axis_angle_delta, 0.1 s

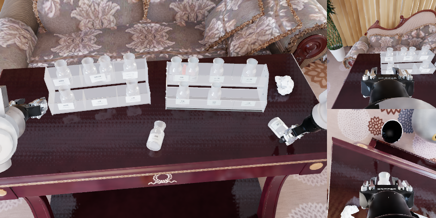R 572 -428 22, 31 14 -94, -42 91 0, 53. L 582 321 200, 85 7 -53, 8 -100 0, 53. Camera -3 -11 838, 65 -2 -76, -2 -100 1

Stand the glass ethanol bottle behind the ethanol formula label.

right position: 0.2 0.1 -0.1; gripper: 1.1
left position: 0.0 0.0 0.0; rotation: -0.35 -0.13 0.93 0.1; gripper: 5.4
